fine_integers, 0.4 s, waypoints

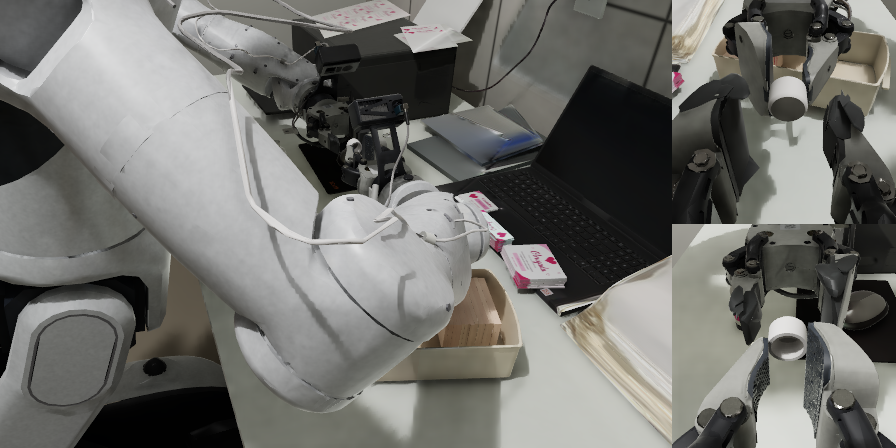R 353 24 169, 0 100 0, 100 0 0, 18. L 354 52 170, 0 -100 0, -100 0 0, 37. Camera 58 -647 551, 30 76 -58, 93 -36 0
35344,2369,16924,-12090,-12096,-12132,1834,35410,5236,16962,12109,-12104,12046,3727

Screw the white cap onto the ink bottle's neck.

35399,2371,16868,-12107,-12087,-12120,0,35416,5037,17077,12099,-12121,12057,0
